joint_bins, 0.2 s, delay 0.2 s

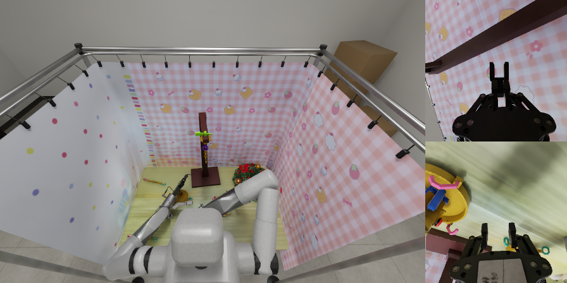R joints 116 11 -120 -126 -16 -7 59, 276 -1 103, 31 5 -95, -55 82 -14, 30. L joints -1 43 31 -103 82 12 26, 478 138 213, 78 -52 33, 53 29 -80, 8. Camera -113 -31 1173, 69 0 -72, 0 -100 1

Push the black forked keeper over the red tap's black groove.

129 128 127 128 128 128 127 114 121 127 135 129 141 127 133 0
